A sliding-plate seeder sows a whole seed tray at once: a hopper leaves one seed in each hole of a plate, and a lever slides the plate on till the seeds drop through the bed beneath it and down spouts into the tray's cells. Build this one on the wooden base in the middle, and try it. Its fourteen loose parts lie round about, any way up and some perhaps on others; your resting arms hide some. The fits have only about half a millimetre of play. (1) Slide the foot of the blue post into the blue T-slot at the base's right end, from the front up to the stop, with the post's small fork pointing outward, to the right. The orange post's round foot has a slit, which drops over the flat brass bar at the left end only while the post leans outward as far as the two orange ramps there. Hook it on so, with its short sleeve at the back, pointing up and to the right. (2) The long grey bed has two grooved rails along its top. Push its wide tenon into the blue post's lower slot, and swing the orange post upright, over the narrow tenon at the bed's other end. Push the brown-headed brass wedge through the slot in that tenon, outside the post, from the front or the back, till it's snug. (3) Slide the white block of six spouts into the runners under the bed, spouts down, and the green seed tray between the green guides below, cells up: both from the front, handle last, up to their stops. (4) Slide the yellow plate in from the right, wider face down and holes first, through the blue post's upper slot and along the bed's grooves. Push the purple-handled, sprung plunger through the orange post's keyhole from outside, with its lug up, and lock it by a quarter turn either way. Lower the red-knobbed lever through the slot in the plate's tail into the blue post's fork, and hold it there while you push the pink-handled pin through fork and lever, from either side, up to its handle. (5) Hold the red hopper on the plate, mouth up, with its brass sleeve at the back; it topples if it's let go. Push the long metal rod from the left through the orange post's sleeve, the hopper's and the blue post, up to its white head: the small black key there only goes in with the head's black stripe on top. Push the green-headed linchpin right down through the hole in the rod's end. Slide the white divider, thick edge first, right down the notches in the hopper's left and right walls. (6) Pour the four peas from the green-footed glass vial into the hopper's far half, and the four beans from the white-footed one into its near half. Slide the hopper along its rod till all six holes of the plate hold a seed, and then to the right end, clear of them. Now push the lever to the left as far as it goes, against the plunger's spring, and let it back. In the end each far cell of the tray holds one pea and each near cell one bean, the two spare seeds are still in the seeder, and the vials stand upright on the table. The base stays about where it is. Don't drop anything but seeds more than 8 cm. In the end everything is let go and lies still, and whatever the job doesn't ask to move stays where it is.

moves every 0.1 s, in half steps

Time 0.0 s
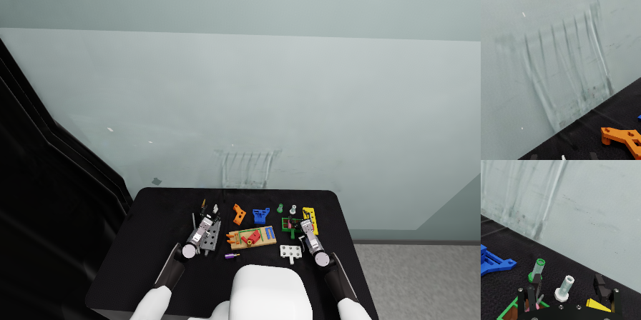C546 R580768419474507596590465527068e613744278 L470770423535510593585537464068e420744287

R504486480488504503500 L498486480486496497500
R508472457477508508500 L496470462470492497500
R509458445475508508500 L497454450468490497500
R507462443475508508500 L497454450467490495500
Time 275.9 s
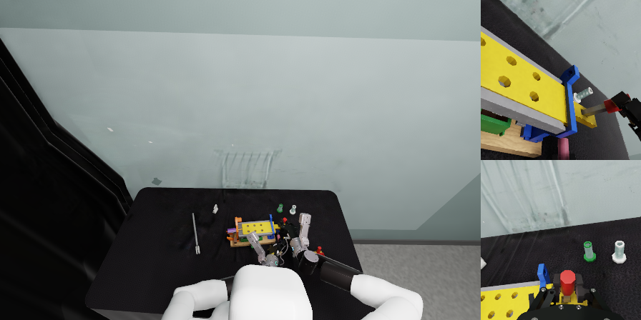C546 R560763406480533592596525511018e632709301 L555784389535543583571430507014e456747311

L499500506
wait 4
R500502500
L498500504
L498500504
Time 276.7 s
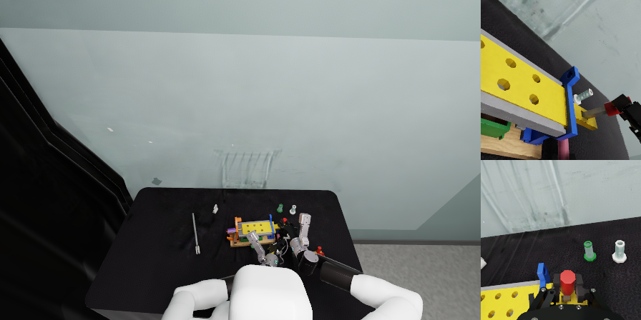C546 R560763406480533592596525512018e632709301 L555784390535543583571430507014e456747311

L500500504
L500500504
L498498504
L498498504
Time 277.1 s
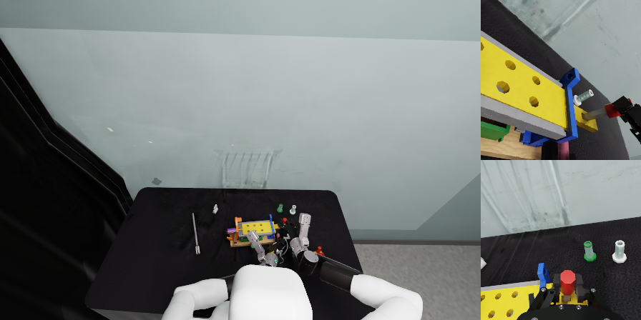C546 R560763406480533592596525512018e632709301 L555784391535543583571430507014e456747312

hold
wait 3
L499500506500498500490
L499500512500496498490
L501500510
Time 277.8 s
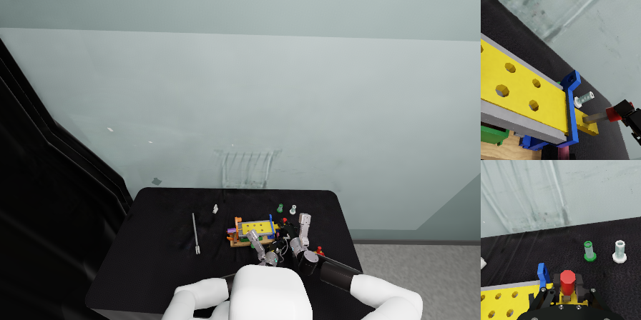C546 R560763406480533592596525512018e632709301 L554784392534543583570429508014e457746312

L500500504
hold
hold
L498498504
L499498510
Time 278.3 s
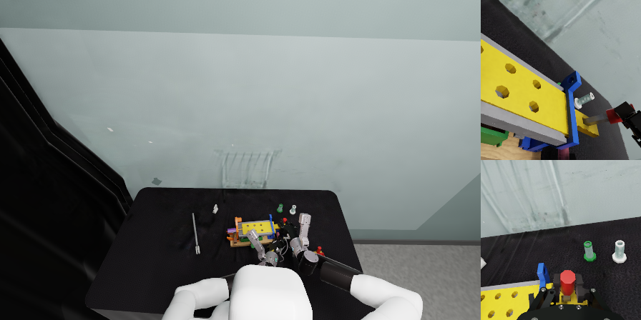C546 R560763406480533592596525512018e632709301 L554784393534543583570429508014e457746312

L499500512500498500490
L499500512
L499500508
L496498504
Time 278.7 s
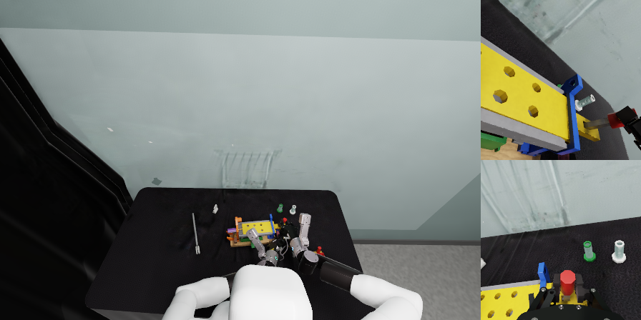C546 R560763406480533592596525511018e632709301 L554784394534543584570429509014e458746312

hold
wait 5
R500500500500500500514 L500500500500498502514
R500500502500500500510 L500500500500498500510
R500500502500500500508 L502502500500500500507
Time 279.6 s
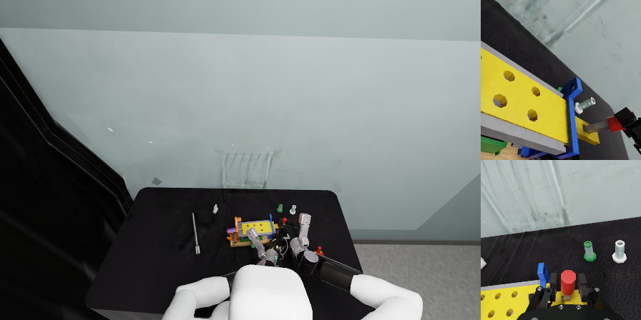C546 R560763406480533592596525512027e632709301 L554783395533543584570429509023e458746313

L504504498
L502504498
L502502498
L502502498
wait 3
R506490475 L492490479
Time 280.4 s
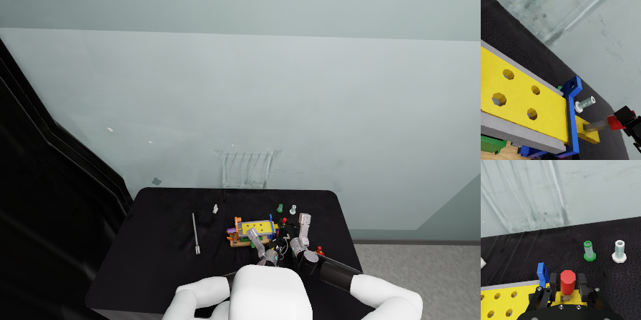C546 R560762405480533592596525512027e633709300 L554783394533543584570429509023e457746312

R514482453 L482478458
R531494445498492498500 L464468457
R544506452495486494500 L448464465
R556512457495486492500 L441460473
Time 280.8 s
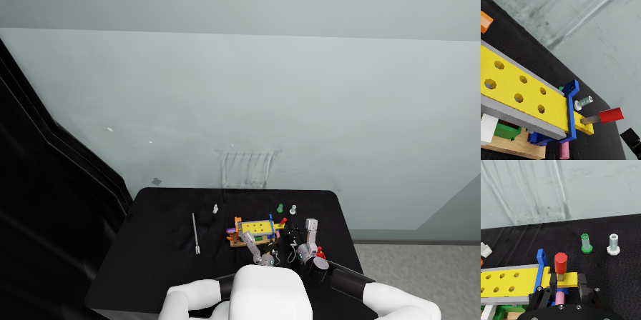C546 R565761396474534590595524518027e638703292 L547777386533544584570429509023e448746311

R553512465495482492500 L438464480497500506505
R556518473493478491500 L433466488491500513505
R562518480493478491500 L431462496491500513500
R567518482495480490500 L428466501491502515500
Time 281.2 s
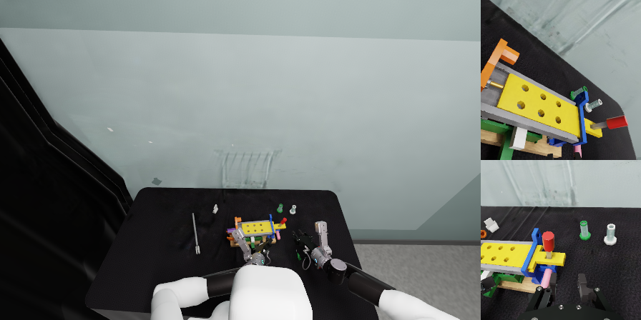C546 R574764390461540583592520534027e643696283 L534772383529552580576437514027e437742312

R565518482495480490500 L424476499490502517500
R563520482495480490500 L422476499490500517500
R563518484495480490500 L423482497489500515505
R563520482495478490500 L424488499489500515505
